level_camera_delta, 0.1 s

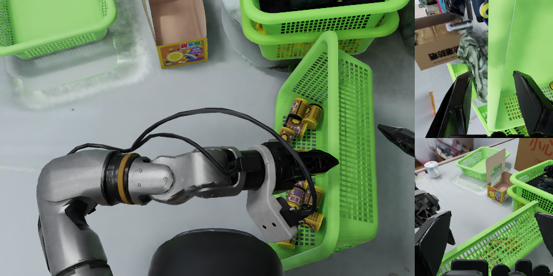R 212 495 246, -73 34 60, 64 3 77, 78. L 133 609 215, 89 42 19, -44 90 6, 37. Camera 862, -3 92 39, 100 3 0

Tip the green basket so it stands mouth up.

R500500500500500500501 L523514509500499501491
